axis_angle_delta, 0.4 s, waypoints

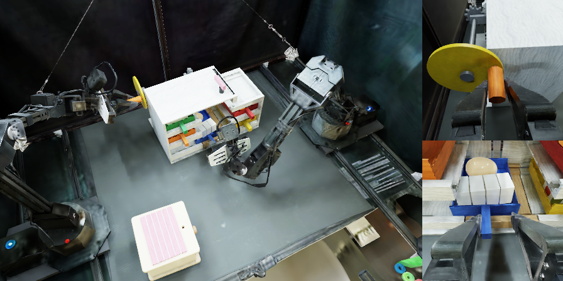R 109 -54 55, 94 4 -34, 4 -100 0, 36. L 270 168 191, 6 -93 -35, -100 -6 0, 20. Camera -447 227 889, 54 -25 -80, -43 -90 0

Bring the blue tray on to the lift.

right position: -0.2 -2.1 -0.7; rotation: -0.99 0.15 0.02 1.2; gripper: 3.4
left position: 0.1 0.0 0.2; rotation: -0.64 -0.62 0.45 0.5; gripper: 1.3
